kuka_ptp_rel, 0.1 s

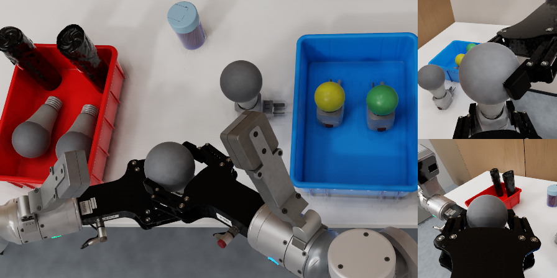R joints 30 39 -43 -96 59 20 19, 506 -21 214, 52 82 -24, 76 -57 -30, 60. L joints -56 37 81 -71 -57 -6 -31, 508 -17 140, 29 -90 -33, -95 -31 0, 46. Camera 290 -214 870, 35 21 -91, 4 -98 -21

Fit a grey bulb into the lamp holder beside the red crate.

R: PTP_REL {A1 -2.13, A2 -0.75, A3 0.49, A4 -2.31, A5 -0.09, A6 -0.83, A7 -5.21}
R: GRIP(19.5)
L: PTP_REL {A1 0.76, A2 0.71, A3 -0.20, A4 -2.16, A5 -0.19, A6 0.65, A7 3.34}
L: GRIP(0.0)
